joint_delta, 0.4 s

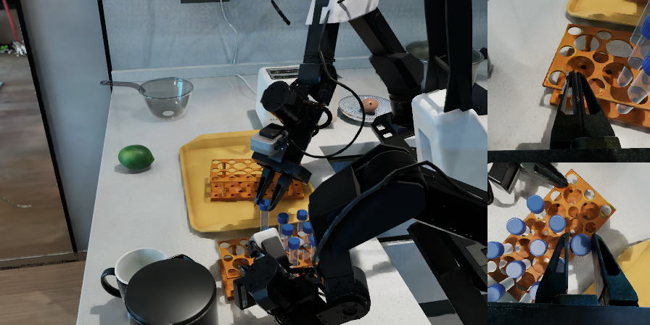R joints 45 123 -72 -17 -7 -11, 381 30 144, 46 48 -75, 73 -68 1, 20. L joints -9 140 -52 -69 -52 34, 430 120 67, 38 -88 -30, -92 -39 -4, 0. Camera 491 745 658, -8 -85 -51, -100 10 0

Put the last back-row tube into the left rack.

R491540516448507491489 L502511505513505498500
